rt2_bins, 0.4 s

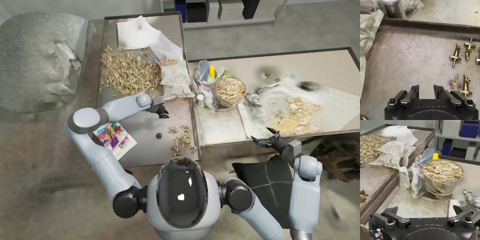R 305 -441 260, 75 33 -58, 41 -91 1, 103. L 509 67 81, 8 -41 -91, -99 -16 -1, 28. Camera 17 -1 1219, 37 -1 -93, -5 -100 -1

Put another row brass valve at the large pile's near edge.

0 128 128 128 128 128 128 0 87 67 121 128 128 77 198
